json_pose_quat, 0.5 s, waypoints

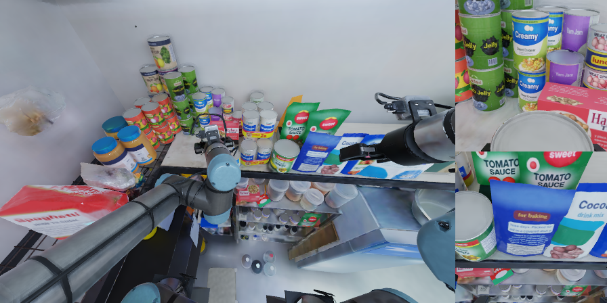R 367 -317 260, 48 -2 -88, 0 -100 2, 88. L 520 133 170, 84 30 -46, 33 -94 -1, 73. Camera 76 1 596, 67 10 -74, 9 -99 -5
{"right": {"position": [0.367, -0.317, 0.260], "rotation": [0.009, 0.969, 0.002, 0.246], "gripper": 0.088}, "left": {"position": [0.520, 0.133, 0.170], "rotation": [0.091, -0.841, -0.144, -0.513], "gripper": 0.073}}

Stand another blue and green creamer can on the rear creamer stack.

{"left": {"position": [0.676, 0.153, 0.334], "rotation": [0.150, -0.818, -0.240, -0.502], "gripper": 0.033}}
